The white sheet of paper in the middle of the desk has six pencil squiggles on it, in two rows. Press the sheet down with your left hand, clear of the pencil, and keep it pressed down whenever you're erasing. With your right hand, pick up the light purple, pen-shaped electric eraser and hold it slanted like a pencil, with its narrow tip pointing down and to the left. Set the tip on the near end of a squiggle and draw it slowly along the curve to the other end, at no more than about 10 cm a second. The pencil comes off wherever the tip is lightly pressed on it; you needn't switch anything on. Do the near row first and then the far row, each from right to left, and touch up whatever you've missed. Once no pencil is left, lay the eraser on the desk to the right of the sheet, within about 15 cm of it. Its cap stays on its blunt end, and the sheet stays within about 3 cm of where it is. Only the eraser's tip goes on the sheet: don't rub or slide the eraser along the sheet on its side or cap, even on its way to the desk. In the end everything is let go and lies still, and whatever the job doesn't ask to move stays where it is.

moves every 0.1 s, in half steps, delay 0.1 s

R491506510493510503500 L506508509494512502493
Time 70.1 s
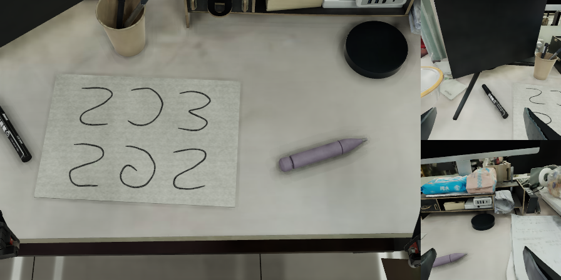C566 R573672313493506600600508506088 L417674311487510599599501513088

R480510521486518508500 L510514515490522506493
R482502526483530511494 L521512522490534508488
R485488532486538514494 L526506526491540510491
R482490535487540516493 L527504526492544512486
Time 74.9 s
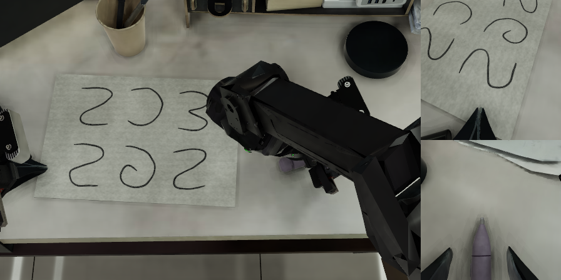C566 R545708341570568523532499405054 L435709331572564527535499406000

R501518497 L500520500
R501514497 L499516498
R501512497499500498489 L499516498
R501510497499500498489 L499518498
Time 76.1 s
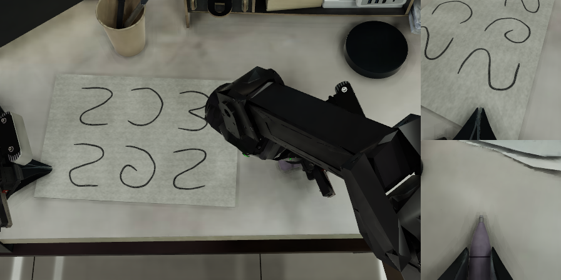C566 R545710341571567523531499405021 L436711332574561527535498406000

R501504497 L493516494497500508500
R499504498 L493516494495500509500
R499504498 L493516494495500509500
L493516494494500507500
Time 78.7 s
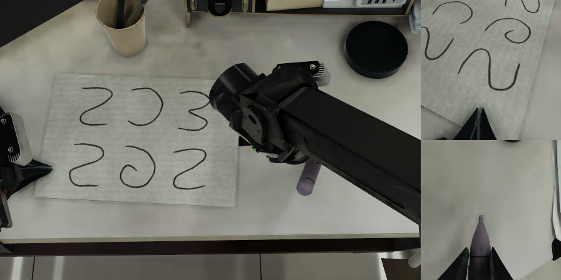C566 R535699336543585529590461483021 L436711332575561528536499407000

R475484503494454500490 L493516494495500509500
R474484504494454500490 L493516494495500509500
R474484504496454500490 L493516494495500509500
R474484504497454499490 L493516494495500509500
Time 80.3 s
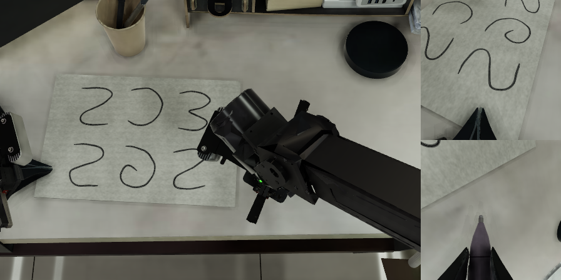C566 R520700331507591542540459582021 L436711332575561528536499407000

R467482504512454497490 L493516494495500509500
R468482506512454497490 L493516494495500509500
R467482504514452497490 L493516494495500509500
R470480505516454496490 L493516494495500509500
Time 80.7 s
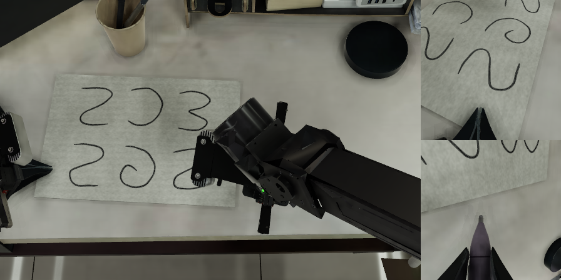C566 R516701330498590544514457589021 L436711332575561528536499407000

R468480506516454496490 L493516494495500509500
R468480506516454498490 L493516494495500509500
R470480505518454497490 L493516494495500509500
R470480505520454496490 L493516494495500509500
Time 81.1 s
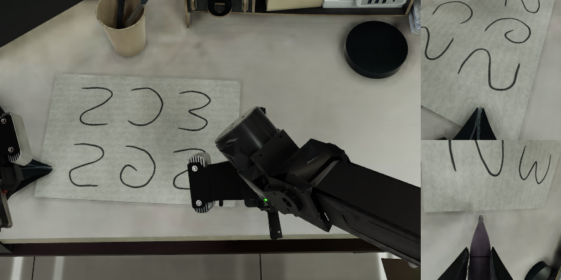C566 R513701329489588546486452587021 L436711332575561528536499407000

R468478506520456496490 L493516494495500509500
R468478506520456496490 L493516494495500509500
R470478505522456496490 L493516494495500509500
R472478507525456497490 L493516494495500509500
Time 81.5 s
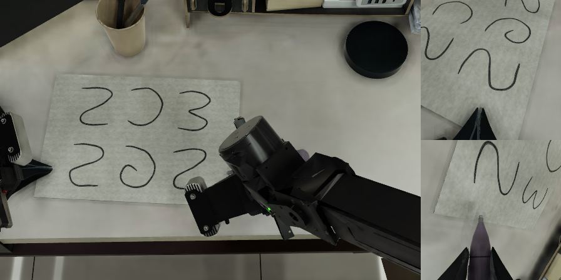C566 R509702328480585548460448576021 L436711332575561528536499407000

R471478507525456497490 L493516494495500509500
R471476507526456496490 L493516494495500509500
R471476507526456496490 L493516494495500509500
R472476507528458495490 L493516494495500509500
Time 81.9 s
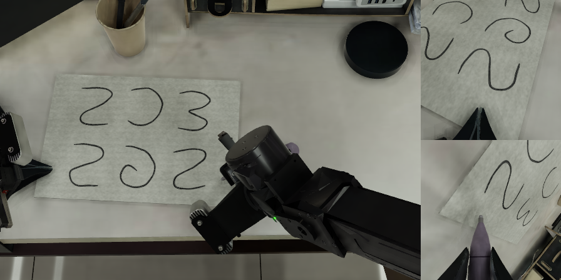C566 R507702328472582551439444556021 L436711332575561528536499407000

R473476508528458495490 L493516494495500509500
R473476508528460495490 L493516494495500509500
R473476508531460496490 L493516494495500509500
R478476509529462497490 L493516494495500509500
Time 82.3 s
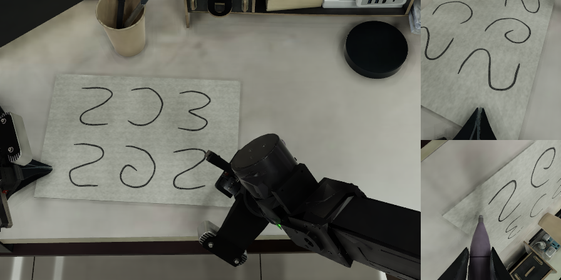C566 R504703327464578552424444531021 L436711332575561528536499407000

R478474511529466497490 L493516494495500509500
R483472511522480502490 L493516494495500509500
R487472511515492505490 L493516494495500509500
R487472511509496507490 L493516494495500509500
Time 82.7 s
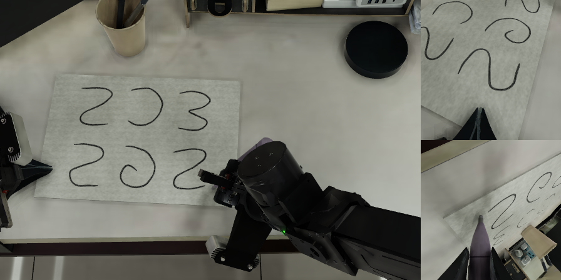C566 R502703326458574552417445511021 L436711332575561528536499407000

R489474511507498508490 L493516494495500509500
R489474511507500508490 L493516494495500509500
R489474511507500508490 L493516494495500509500
R493480509506500504490 L493516494495500509500
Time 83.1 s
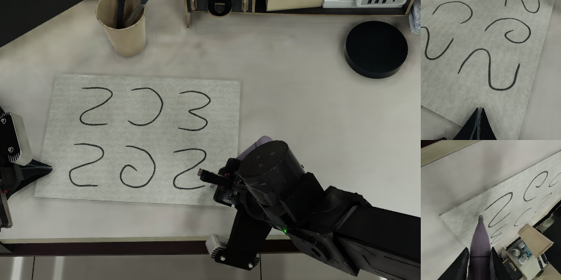C566 R502702327456573553418444510021 L436711332575561528536499407000

R496488506 L493516494495500509500
R497492503 L493516494495500509500
R499496503 L493516494495500509500
L493516494495500509500
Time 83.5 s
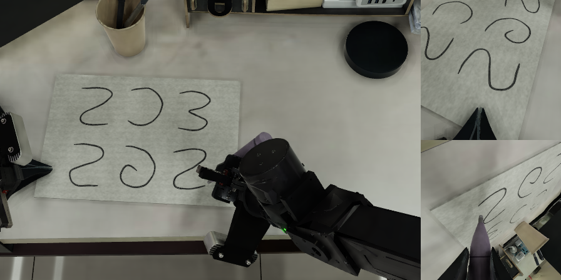C566 R501700328455571554419442509021 L436711332575561528536499407000

L493516494495500509500
L493516494495500509500
R494506500 L493516494495500509500
R488514498 L493516494495500509500
R495532493495500498490 L493516494495500509500
R505546485491498495490 L493516494495500509500
R489534483494498496490 L493516494495500509500
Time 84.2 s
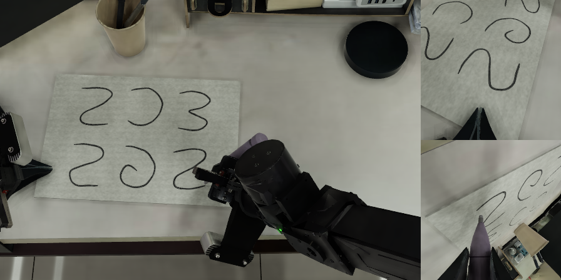C566 R500703328455571554418443508021 L436711332575561528536499407000

R469518482 L493516494495500509500
R461512483 L493516494495500509500
R465512488 L493516494495500509500
R470512499 L493516494495500509500
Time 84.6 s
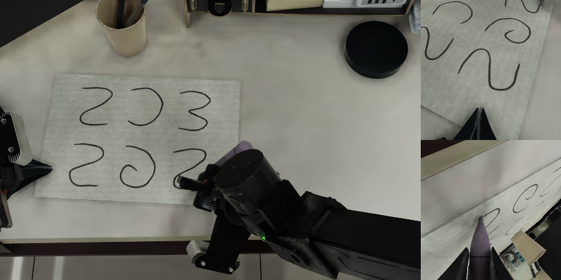C566 R494704326454572553418443507021 L436711332575561528536499407000

R472512505499504496490 L493516494495500509500
R490512519498504494490 L493516494495500509500
R505514528498506494490 L493516494495500509500
R522516528497504493490 L493516494495500509500
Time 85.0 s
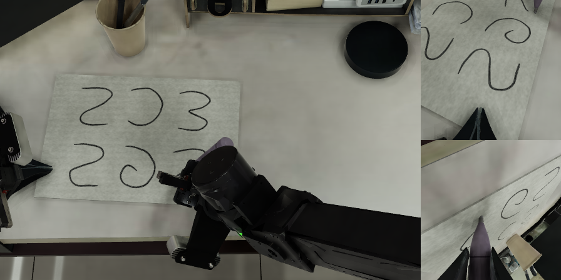C566 R489704328455572554418443508021 L436711332575561528536499407000

R533518524497502493490 L493516494495500509500
R541518516495500493490 L493516494495500509500
R545518510495500493490 L493516494495500509500
R547518511495500493490 L493516494495500509500
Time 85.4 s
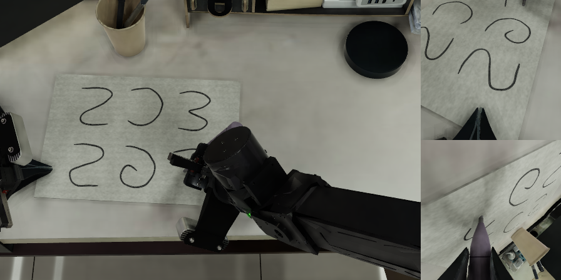C566 R493704334456572554419443510021 L436711332575561528536499407000

R546516514496500495490 L493516494495500509500
R541516516 L493516494495500509500
R537514518 L493516494495500509500
R517512517497498497490 L493516494495500509500
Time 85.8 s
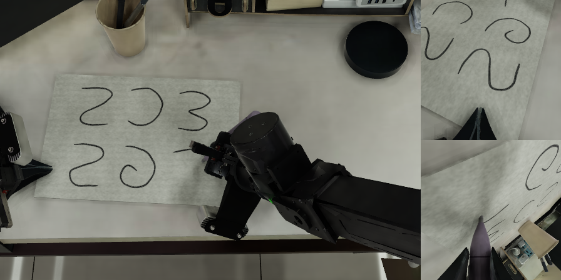C566 R499704337456572554419443510021 L436711332575561528536499407000

R500512517495496498490 L493516494495500509500
R476512510496496500490 L493516494495500509500
R462512496494494500490 L493516494495500509500
R455514485493494498490 L493516494495500509500
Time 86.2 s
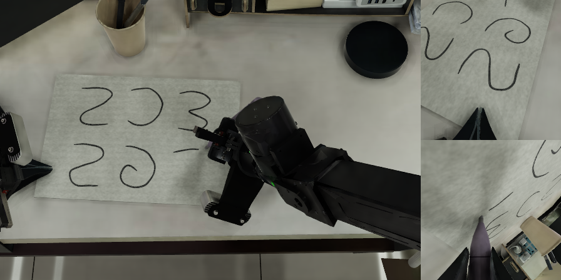C566 R499704343456571555419443509021 L436711332575561528536499407000

R459514484495496498490 L493516494495500509500
R463514482 L493516494495500509500
R466514484494502496490 L493516494495500509500
R470494488497504499490 L493516494495500509500
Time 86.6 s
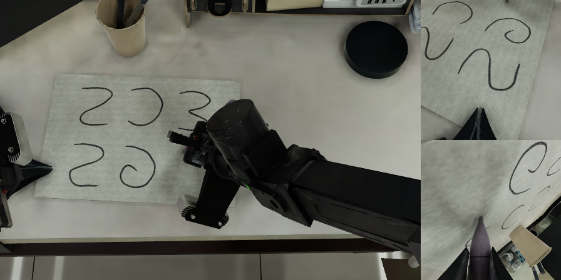C566 R490704341454571553418443507021 L436711332575561528536499407000

R474472493503504501490 L493516494495500509500
R459472484 L493516494495500509500
R446480472 L493516494495500509500
R442504463 L493516494495500509500
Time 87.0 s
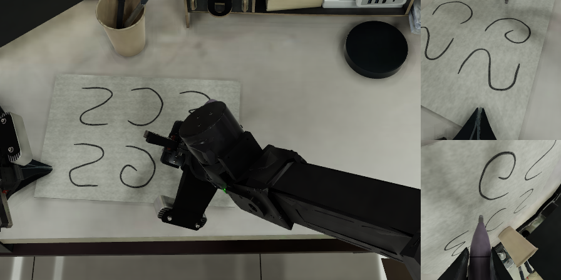C566 R482699339454570555419441506021 L436711332575561528536499407000

R453526467495502498490 L493516494495500509500
R483544479493504492490 L493516494495500509500
R507552484492504490490 L493516494495500509500
R498538501495502493490 L493516494495500509500
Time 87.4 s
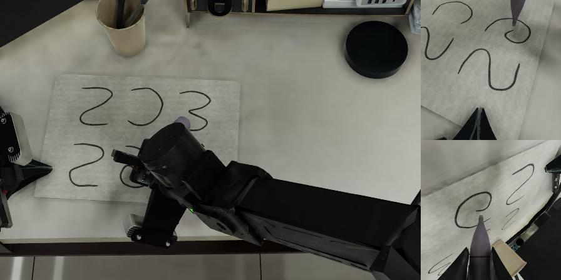C566 R474703334454571553419442507021 L436711332575561528536499407000

R480520514 L493516494495500509500
R473516496494498496490 L493516494495500509500
R476520473491496495490 L493516494495500509500
R487522456493498494490 L493516494495500509500
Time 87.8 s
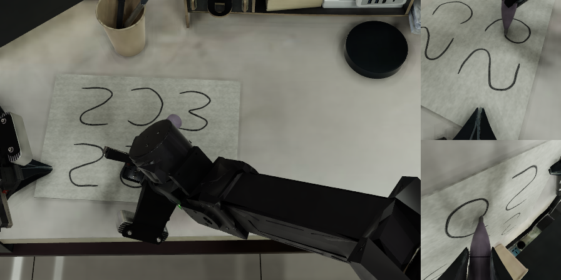C566 R470704335455572553418443508021 L436711332575561528536499407000

R499522453495500493490 L493516494495500509500
R522522459495502493490 L493516494495500509500
R538524461494502491490 L493516494495500509500
R550522474494502491490 L493516494495500509500
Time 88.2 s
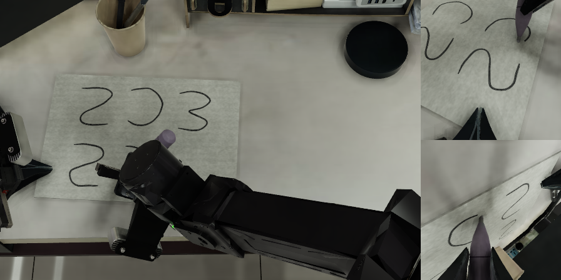C566 R470704330455571554418443508021 L436711332575561528536499407000

R553522481496502491490 L493516494495500509500
R554520494497502493490 L493516494495500509500
R553518505497502493490 L493516494495500509500
R547518520497502493490 L493516494495500509500
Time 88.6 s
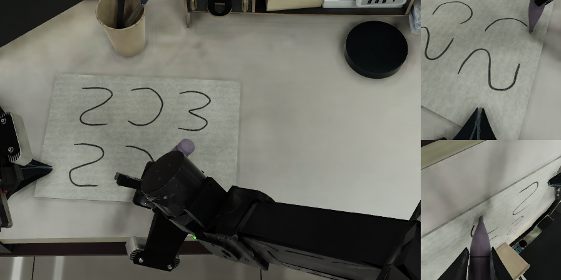C566 R476704327456571554418443508021 L436711332575561528536499407000

R539516528497502493490 L493516494495500509500
R530514531496500495490 L493516494495500509500
R521514532 L493516494495500509500
R502514532 L493516494495500509500
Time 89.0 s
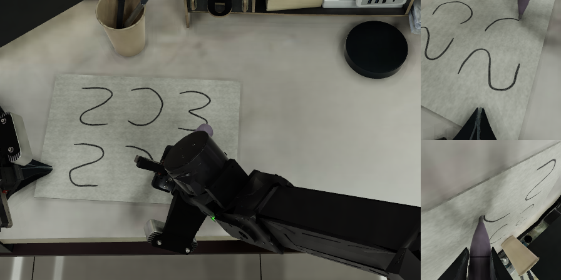C566 R482704334456572555418443510021 L436711332575561528536499407000

R488512529497496497490 L493516494495500509500
R480512521495496498490 L493516494495500509500
R478514520495496498490 L493516494495500509500
R469514514495498498490 L493516494495500509500
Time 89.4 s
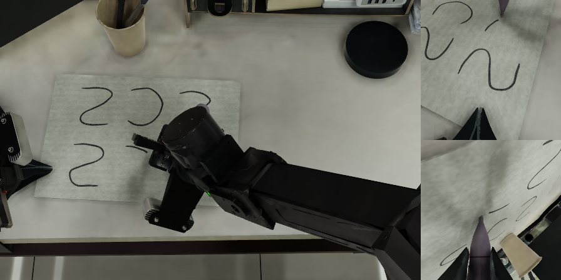C566 R480704341456571555418443510021 L436711332575561528536499407000

R464514506495496498490 L493516494495500509500
R461514498495496498490 L493516494495500509500
R461516494494498496490 L493516494495500509500
R477516492494498496490 L493516494495500509500
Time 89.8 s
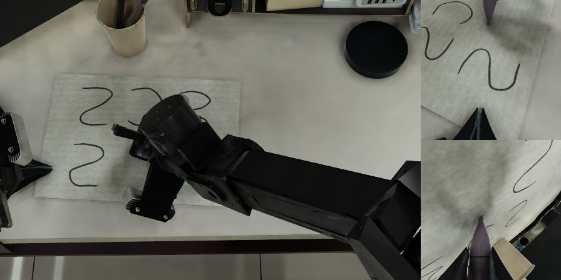C566 R472704344455571554418443508021 L436711332575561528536499407000

R488486485499502498490 L493516494495500509500
R490458485503504501490 L493516494495500509500
R489462487 L493516494495500509500
R494478496 L493516494495500509500
